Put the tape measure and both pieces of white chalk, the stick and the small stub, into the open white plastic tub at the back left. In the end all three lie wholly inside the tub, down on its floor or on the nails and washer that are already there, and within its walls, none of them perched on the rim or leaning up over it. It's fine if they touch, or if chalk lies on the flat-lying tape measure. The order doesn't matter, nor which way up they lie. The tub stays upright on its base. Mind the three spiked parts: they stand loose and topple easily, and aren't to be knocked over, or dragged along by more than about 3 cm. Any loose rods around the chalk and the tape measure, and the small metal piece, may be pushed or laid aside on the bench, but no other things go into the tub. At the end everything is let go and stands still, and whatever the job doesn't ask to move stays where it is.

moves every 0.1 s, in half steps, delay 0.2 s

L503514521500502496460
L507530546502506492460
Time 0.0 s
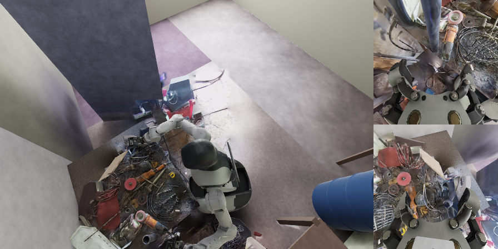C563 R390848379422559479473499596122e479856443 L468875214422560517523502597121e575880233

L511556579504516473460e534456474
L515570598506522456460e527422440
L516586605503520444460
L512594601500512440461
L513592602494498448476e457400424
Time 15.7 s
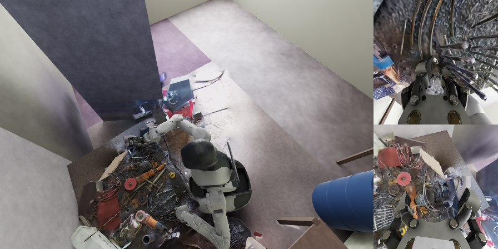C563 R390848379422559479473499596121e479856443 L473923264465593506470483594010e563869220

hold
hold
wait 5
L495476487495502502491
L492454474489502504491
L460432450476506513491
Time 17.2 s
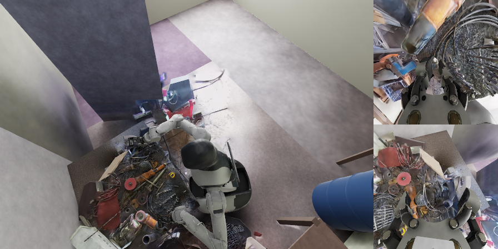C563 R390848379422559479473499596121e479856443 L459904249453587485475503597010e552860214

L366456487486494515491
L366464493491494514491
L367478492497492512491
L366488489498490508491
L366504483502490505491
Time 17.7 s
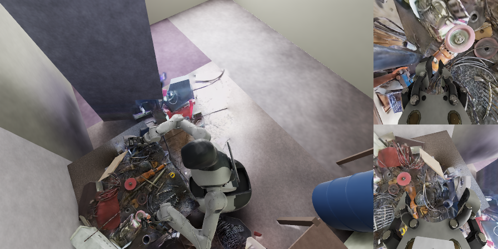C563 R390848379422559479473499596121e479856443 L430894244443577472470512594010e529863218

L369514477506488505491
L379538466511488501491
L388552462512488499491
L406568455512488497491
L419578457512490497491
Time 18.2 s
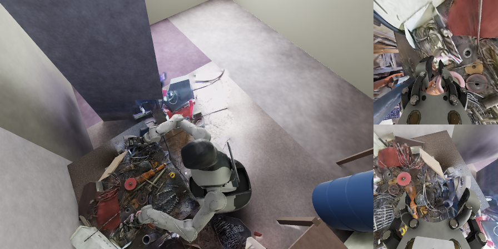C563 R390848379422559479473499596121e479856443 L397897239442575469461508592010e506866234

L442576463508492497491
L459568474505494498491
L475552483
L485538490
L490518497502500501514
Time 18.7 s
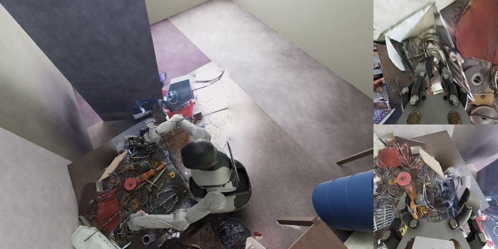C563 R390848379422559479473499596121e479856443 L377916228446579471454501589010e491861250

L495504502502500501509
L497496501500500500506
L496496503
L498498504
hold
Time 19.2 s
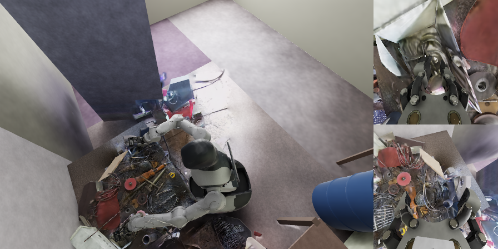C563 R390848379422559479473499596121e479856443 L376920227446579471453500588018e488859254

hold
hold
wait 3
L514480507
L526458515501502498500
L546432533504504491500
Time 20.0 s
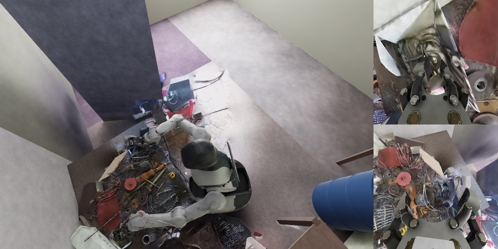C563 R390848379422559479473499596121e479856443 L376919227446579471453500588018e489859253

L563416548509502482500
L568412566512504479540
L571418574515504474540
L572428581514506471540
L572434586514506471525
